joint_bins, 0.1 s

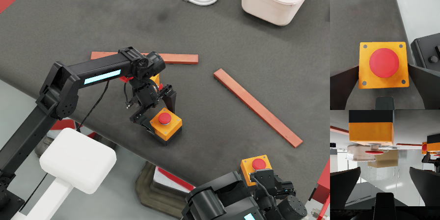R joints -34 115 47 29 -65 -39, 408 -332 103, 77 56 -30, -60 80 -3, 84. L joints -17 149 127 -62 33 -96, 465 1 43, -10 -56 -83, -98 21 -3, 83. Camera -297 -466 1350, 50 30 -81, 52 -86 0

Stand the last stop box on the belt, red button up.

128 128 128 128 128 128 255 129 125 132 121 127 128 255
